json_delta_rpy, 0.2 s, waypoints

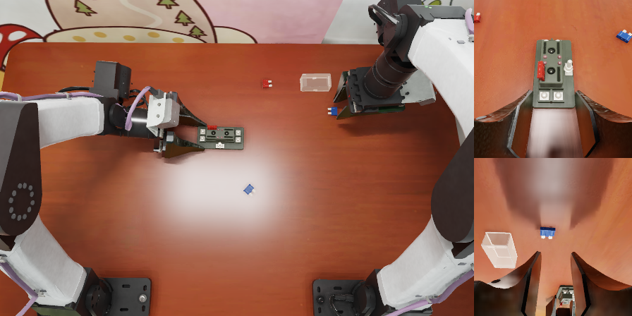R 367 -220 46, -3 0 -100, -100 -8 2, 34. L 313 70 18, -2 -97 -24, -100 1 2, 48. Camera 103 -9 675, 24 0 -97, 1 -100 0

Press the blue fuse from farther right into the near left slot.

{"right": {"position": {"x": 6.2, "y": -10.9, "z": -5.7}, "rotation": {"roll": 5.1, "pitch": -0.5, "yaw": -6.3}}, "left": {"position": {"x": -0.2, "y": 0.0, "z": 0.1}, "rotation": {"roll": 0.3, "pitch": -0.2, "yaw": -0.5}, "grip": 0.43}}
